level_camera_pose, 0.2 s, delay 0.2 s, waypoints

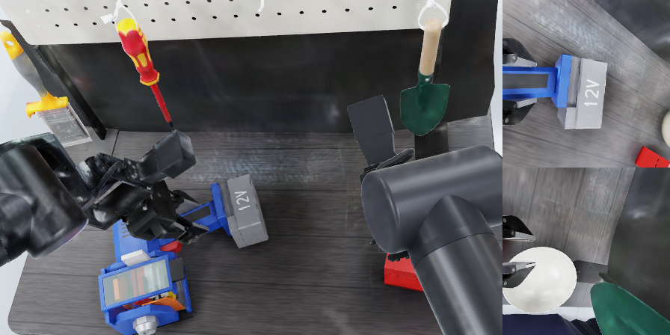R 68 757 381, 15 88 46, 97 -21 9, 27. L -246 799 407, 44 89 16, 35 0 -94, 37. Camera 856, -16 84 52, 98 19 0
R517689345515588546597479509027 L439700352544589516535500406037

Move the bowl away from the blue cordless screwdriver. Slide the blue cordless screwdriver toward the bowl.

R517689345515588546597479510028 L444700347545589507516500401000
